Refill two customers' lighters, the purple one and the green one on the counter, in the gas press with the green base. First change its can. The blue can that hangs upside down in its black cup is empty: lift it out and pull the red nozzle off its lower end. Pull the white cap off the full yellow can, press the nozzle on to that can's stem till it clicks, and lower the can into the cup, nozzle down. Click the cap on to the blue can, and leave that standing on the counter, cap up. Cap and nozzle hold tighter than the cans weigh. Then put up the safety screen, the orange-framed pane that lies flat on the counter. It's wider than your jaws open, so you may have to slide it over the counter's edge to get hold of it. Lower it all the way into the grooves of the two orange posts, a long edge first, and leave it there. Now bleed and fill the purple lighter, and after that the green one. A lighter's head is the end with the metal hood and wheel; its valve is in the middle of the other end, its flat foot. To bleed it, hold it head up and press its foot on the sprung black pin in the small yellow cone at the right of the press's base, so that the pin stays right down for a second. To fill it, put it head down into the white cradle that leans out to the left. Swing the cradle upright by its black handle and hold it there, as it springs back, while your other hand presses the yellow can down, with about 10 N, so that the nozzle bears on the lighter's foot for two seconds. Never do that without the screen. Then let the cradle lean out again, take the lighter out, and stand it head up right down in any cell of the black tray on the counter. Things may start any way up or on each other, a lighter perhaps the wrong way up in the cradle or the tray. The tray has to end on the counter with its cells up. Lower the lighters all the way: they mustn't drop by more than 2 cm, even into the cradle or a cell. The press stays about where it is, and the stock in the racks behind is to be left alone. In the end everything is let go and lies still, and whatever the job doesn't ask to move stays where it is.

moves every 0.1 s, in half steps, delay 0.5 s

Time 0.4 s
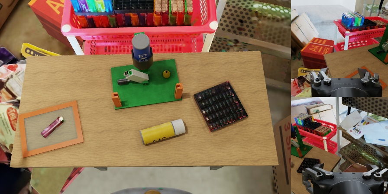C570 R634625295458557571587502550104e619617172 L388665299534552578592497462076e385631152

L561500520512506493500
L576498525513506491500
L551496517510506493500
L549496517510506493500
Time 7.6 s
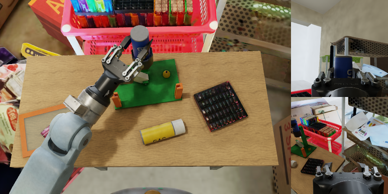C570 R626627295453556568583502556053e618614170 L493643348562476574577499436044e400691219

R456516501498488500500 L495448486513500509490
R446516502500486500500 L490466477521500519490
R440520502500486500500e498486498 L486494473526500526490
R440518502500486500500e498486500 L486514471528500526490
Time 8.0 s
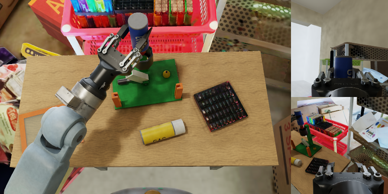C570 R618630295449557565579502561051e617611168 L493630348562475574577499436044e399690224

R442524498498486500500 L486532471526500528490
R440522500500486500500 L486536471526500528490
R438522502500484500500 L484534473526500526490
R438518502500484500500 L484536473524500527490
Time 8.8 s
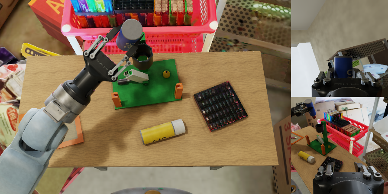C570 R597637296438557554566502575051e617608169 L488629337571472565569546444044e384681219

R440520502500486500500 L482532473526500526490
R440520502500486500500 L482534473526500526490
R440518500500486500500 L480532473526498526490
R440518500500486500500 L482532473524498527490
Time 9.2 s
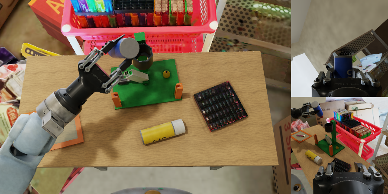C570 R585640297433557547558502581051e619608172 L485635330577475559557570456044e378675214

R440520500500484502500 L482530473524500527490
R440520500500484502500e516514529 L484528471526500526490
R442520498500486500500e514514531 L484530471526500526490
R440518500500486500500 L484530469526500526490
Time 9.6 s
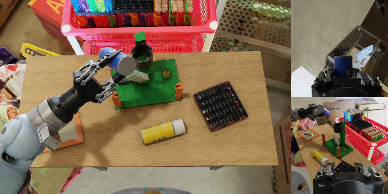C570 R575644298429557541551501586051e621608176 L483640325580478555544585470044e374670209

R440518500500484500500 L484528469526500526490
R440520500500484500500 L484528469526500526490e480462473
R442520500500486500500 L484528471526500526490e472452478
R442522498500486500500 L486530469526502526490
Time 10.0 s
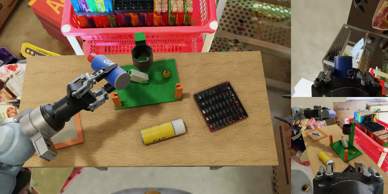C570 R563648298425557534542501591051e624609181 L479646320584484552525596488044e371666203

R444522498498486500500 L486530469526500526490
R442522498498486500500 L486528471526500526490e478450477
R442520498500486498500 L488526471526500524490e471438484
R442520496500484498500 L490532471524502529490
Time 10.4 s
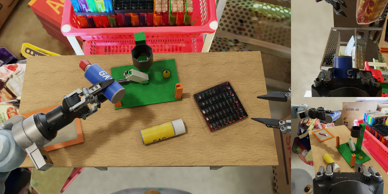C570 R550651299422556526532501595051e627610190 L476653313587492549503599511044e369660196

R442520498498484500500 L492534472524502527490
R444522500498486500500 L494530476526500526490
R444522500500486500500 L497532478526500524490e495474480
R444520498500486500500 L499530478526500524490e493472484
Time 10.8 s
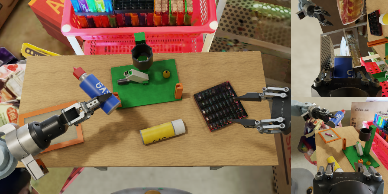C570 R540655299420557519524501597051e630611199 L473658309587498549486595529044e366653192

R444520498500486500500 L501538480526500526490
R444522498500486500500 L505534482526500526490
R444522498498486500500 L507536486524502525490
R446520500498486500500 L509536487524502525490
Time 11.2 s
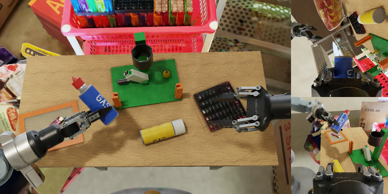C570 R528659300419557511513501599051e631611211 L471664304587506549468583546044e365648188

R446520502500486500500 L511540489526500524490
R446522502500486500500 L513540489526500526490
R446522502498486500500 L513540489524500525490
R446522504498486498500e481494575 L515540491524500525490
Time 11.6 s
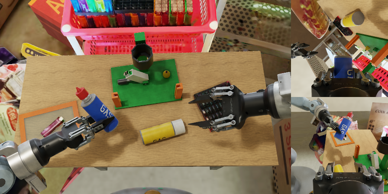C570 R514663300418557501502501600051e631613226 L471673302585514552452561563044e365645185

R446522504500488498500e477490574 L516542493524500525490e495498510
R448518503502488500500 L516538495526502524490e495500512
R448518503500486500500 L518540493526502526490
R448520503500486500500 L516542495526500526490
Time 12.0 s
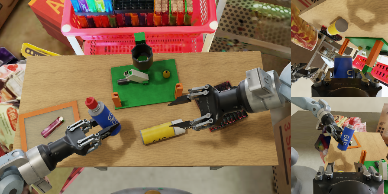C570 R503667300418557492491501600051e628614241 L473681301581520555442536573044e365645185

R468514504500492500500 L512524495513500513490
R482510503 L506526496504500502490
R484508503500498500500 L500534500
R484508499498494500500 L500542498500500502490
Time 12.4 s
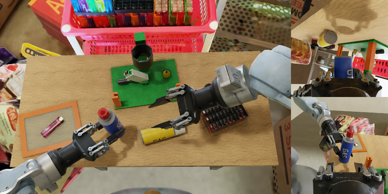C570 R491670300419557484482501598051e624614253 L475690300577525559437509577044e365646186

R488508501 L502532500e499506512
R490508503 L502526500500500502490e495502514
R492506501500498498500e493490512 L500522498
R494506500e493488512 L500518498
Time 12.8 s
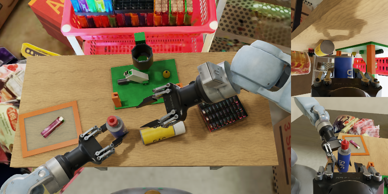C570 R487672300420557482478501598051e620615261 L476696300576525561437503578044e366648187

R494502502 L500516500
R494502502 L500514500502500502490
R494502502500498500500 L502512498e493496512
R494502502 L502512498e491494517
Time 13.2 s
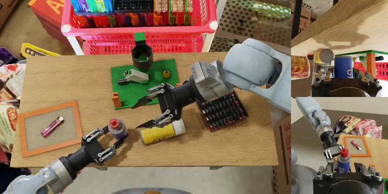C570 R485673300421557480476502597051e619615263 L477700300576525561437502578044e366650188

L502512498
L500508498
L500504500
hold
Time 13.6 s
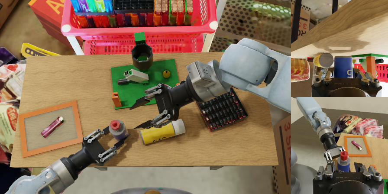C570 R483673301421557479475501597051e618614265 L477702300575525561437500578044e366650188

hold
hold
hold
hold
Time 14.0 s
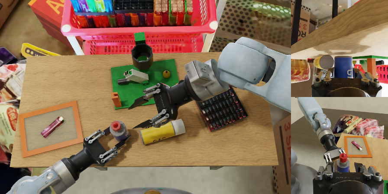C570 R483673301421558479475501597051e616614268 L477704300575525561437500578044e365650190

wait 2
R492508501500486500500 L500504500
R484514499500472500500 L500508500
R480520505500468500500 L500510500
R481522509500468500500 L500508500
R478524501498480500500 L500504498e491492515
R476524496498494500500 Le487488517
R481522489500498500500
R487514489
R489510489e491494511
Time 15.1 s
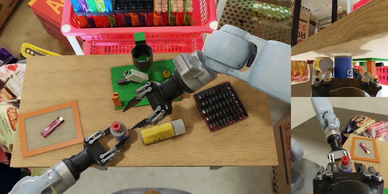C570 R479676300428557461453501588051e609615276 L477705300575525561437500577044e365651190

R487510489e489492511 L500502500
R489508491 Le491492515
R491506493 Le489490517
R491506491
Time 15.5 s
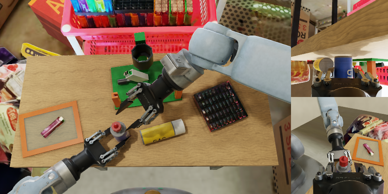C570 R475680300429557459451501587051e604616282 L477705300575525561437500578044e364650192

R491506489
R493508490
R493508492
R496506494
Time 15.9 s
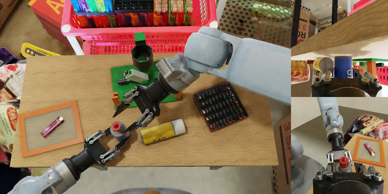C570 R472682298429557460451501587051e602616283 L477705300575525561437500578044e364649193

R500502494e494494504 Le495494508
R500502496e496492504 Le495494508
hold
hold
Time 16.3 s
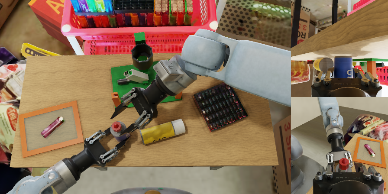C570 R471683297429557459451500587051e602616284 L477705300575525561437500578044e363648194

hold
hold
R500498498498498500460
R500498498500498500460
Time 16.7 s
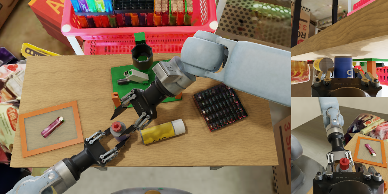C570 R471683297429557459451501587051e601615284 L477705300575525561437500578044e363648195

R502500502500500500460
R502502502500500500477
R502502500500500500477
R502500500500500500477
hold
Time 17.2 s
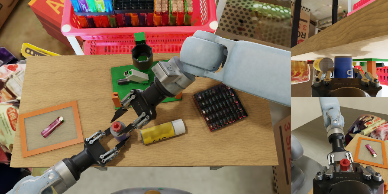C570 R471683297429557458450501587024e601615284 L477705300575525561437500578044e363648195

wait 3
R502486500
R500470500
R500444500
R500430500
R498454502
R496484500
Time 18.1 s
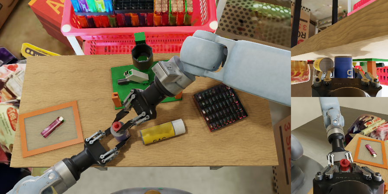C570 R471683297429557458450501587024e601614284 L477705300575525561437500578044e363648195

hold
hold
hold
hold
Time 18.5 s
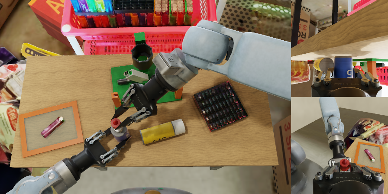C570 R471672297429557459450501587024e603611283 L477705300575525561437500578044e363648195

R528504494500512500490
R555510490500526500490
R557512486498524498490
R551520477498522500490
R557528482500526500490
R553528483498522498490
R545528481498520500490
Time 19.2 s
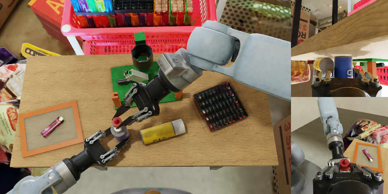C570 R478673297425557467461501592024e610611274 L477705300575525561437500578044e363648195

R551538485500526500490
R545536483498524500490
R543534479498522500490
R551538485500526500490
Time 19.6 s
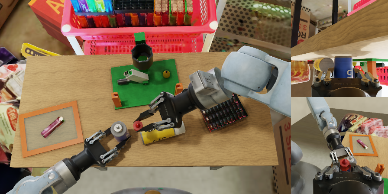C570 R488677295421557479475501597024e621612260 L477705300575525561437500578044e363648195

R545534485498522500490
R543534483498522502490
R551538487500528500490
R545536483496524500490
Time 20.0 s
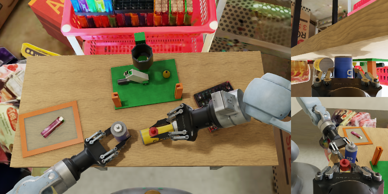C570 R499685293418558496495500600024e628613241 L477705300575525561437500578044e363648195

R541532483498522500490
R551540487500526500490
R545536485498522500490
R529538486498516500490
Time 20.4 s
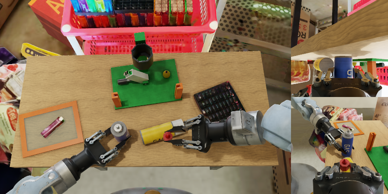C570 R510692290419557511513501599024e631613225 L477705300575525561437500578044e363648195

R520538493500510500490
R515540491498508500490
R514530497498506500490
R508526495
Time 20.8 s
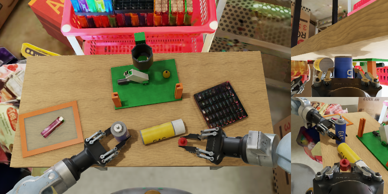C570 R518698288421557522528501596024e632611215 L477705300575525561437500578044e363648195

R506524500e501508508
R504522500
R502514504
R502512504
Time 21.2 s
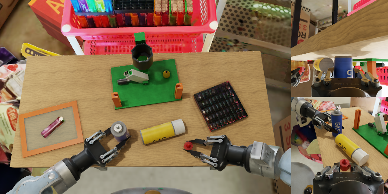C570 R521705287422557527534501594024e632611213 L477705300575525561437500578044e363648195

R502514502
R502516500
R502514498
R504510500
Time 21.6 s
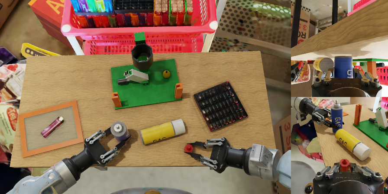C570 R521709287422557527534502594024e632611215 L477705300575525561437500578044e363648195

R504506500
hold
hold
hold
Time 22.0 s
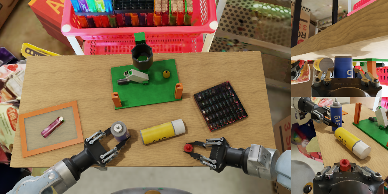C570 R521711287422557527534501594024e632612217 L477705300575525561437500578044e363648195

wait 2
R500500500500500500527 L500502500500500500537
R500500500500500500527 L500502500500500500537
R500500500500500500523 L502498500502500500532
R500500500500500500507 L508488497502502498514
L508488497
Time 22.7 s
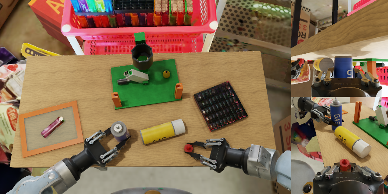C570 R522711287422557527534501594024e632612217 L477705300575525561437500578044e363648195

L508488497
L508488497
L508488497
R502498500 L487480479
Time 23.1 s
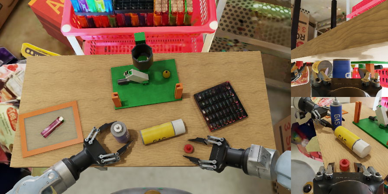C570 R522711287422557527534501594049e632612217 L476707300575526561437500577079e362648195

R504496498 L461474462
R504494500 L449482449
R502494500 L472492466
R500490502 L482488475489508509500
R502486502 L477470481483514515500
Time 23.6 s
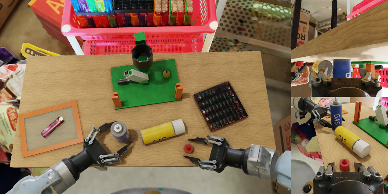C570 R522711287422557527534502594049e632612217 L473704298575525561437500578079e360641196

R504484502 L495464484481524519500
R504484502 L486468495475520522500e515500427
R504486502 L489456513481518521500
R504486502 L497458510481518519500
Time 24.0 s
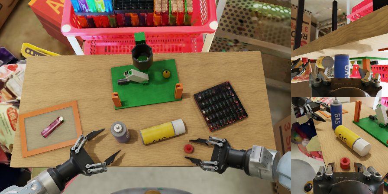C570 R523711286423557527534502594049e632611215 L466702293576531558439501579079e355626198

R504486502e498506474 L497460510481520519500
R504484502e498506472 L497462512481522521500
R502484502 L495464514481520521500
R502486500 L493464514483520521500
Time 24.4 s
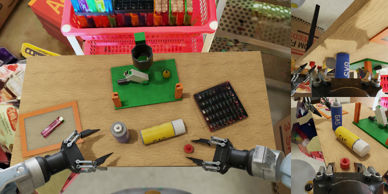C570 R524709286423557527534502594049e631611211 L463697291576552538451508587079e354619200

R504486502 L509460521488516525500
R504486502 L526454528490512531500
R504486502 L546458527498508532500
R502486502 L556464530506504530500
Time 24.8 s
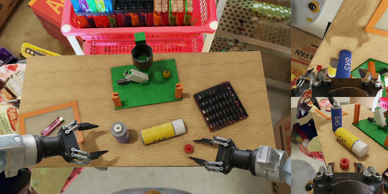C570 R525707285423557527534502594049e631611208 L462692291572566520461516591079e353616211

R500488502 L549474515506504524500
R502488502 L545500509496508524500e578382613
R504488500 L555522506486512527500
R502490502 L537518512491508519500
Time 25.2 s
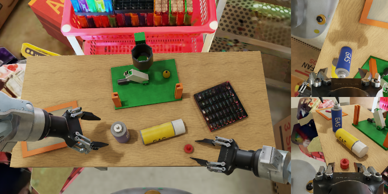C570 R526705285423557527534502594049e631612205 L466684296558581508464517592079e355603234

R500490502 L533524510491508513500
R502488502 L536532502485510513500e601438576
R502488502 L538532502485512515500e613434571
R500492504 L515518509493504510500
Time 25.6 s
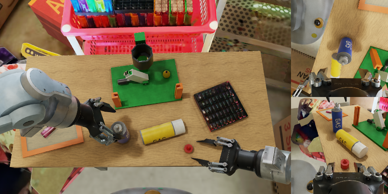C570 R527704285423557527534502594049e630612202 L478683298542591501467514593079e370583260

R500492502 L514514507494502506500
R500492502 L516518499492504507500e568464524
R500492504 L520518499492506507500e582456523
R500492502 L508512505495504508500
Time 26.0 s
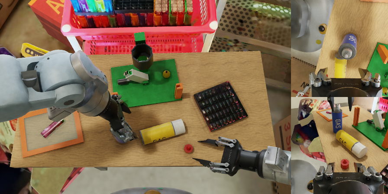C570 R528703284423557527534502594049e630612200 L485688298533594491472519594079e388572275

R500492502 L508510505496502504500
R498494502 L508508501496502502500e552472505
R498494502 L510508497494502502500e564464502
R498494502 L502508506498502506500
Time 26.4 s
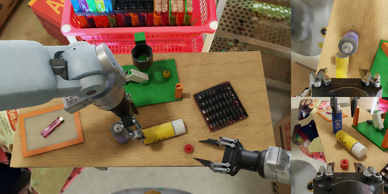C570 R528702284423557527534502594049e630612199 L489691298528595485473523594079e401566281

R500494504 L504508506498502504500
R500494504 L506506500e544482501
R500494504 L504506498e536482498
R500494502 L496502502
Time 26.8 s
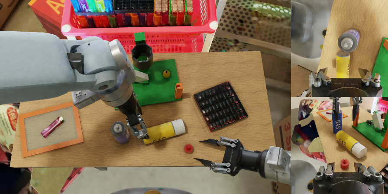C570 R528702284423557527534502594049e630612199 L491692298526595481474525593079e411561283

R498496502
R498496502
hold
hold
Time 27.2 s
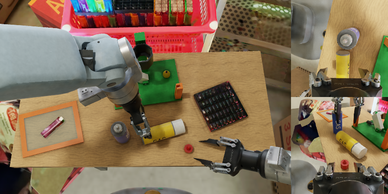C570 R528702284422557527534502594049e630612198 L492693298524595480475526593079e417558283

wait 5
L506526494
L511548489498500500500
L509552483
L507542490
L508534493
L506530494
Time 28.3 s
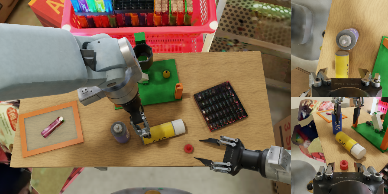C570 R528701285422557527534502594049e630612198 L492694299525595481475525593079e419559284

L504520496
L502516498
L502516498
L502516498
